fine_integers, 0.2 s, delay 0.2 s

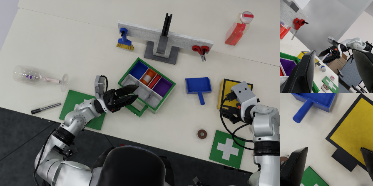R 323 -244 85, 31 34 -89, 64 -77 -7, 68. L 274 65 153, 48 -81 34, -72 -15 68, 49. Camera 74 -2 940, 25 6 -97, 24 -97 0
32266,-24422,8550,-26927,-9444,-6179,6832,27450,6487,15312,12933,-1475,11322,4945

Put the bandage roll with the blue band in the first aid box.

28448,-35900,6953,-30032,-5115,-4249,7038,27443,6470,15325,12933,-1475,11322,4842
